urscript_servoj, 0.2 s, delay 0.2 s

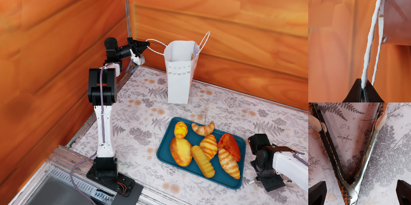R joints 26 84 45 -48 27 77, 250 -284 56, 24 -40 -89, -82 -57 4, 74. L joints 24 128 97 54 69 73, 570 394 309, 69 -71 13, 14 -5 -99, 4. Camera -215 24 849, 61 26 -75, 40 -92 1
servoj([0.4455, 1.4607, 0.7861, -0.8296, 0.4777, 1.3469]) # right
rq_move(48) # right
servoj([0.4224, 2.2360, 1.6967, 0.9338, 1.1988, 1.2745]) # left
rq_move(244) # left

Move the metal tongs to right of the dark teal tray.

servoj([0.3707, 1.5589, 0.7207, -0.5888, 0.4662, 1.2425]) # right
rq_move(63) # right
servoj([0.4243, 2.2519, 1.6838, 0.9426, 1.2155, 1.3127]) # left
rq_move(255) # left
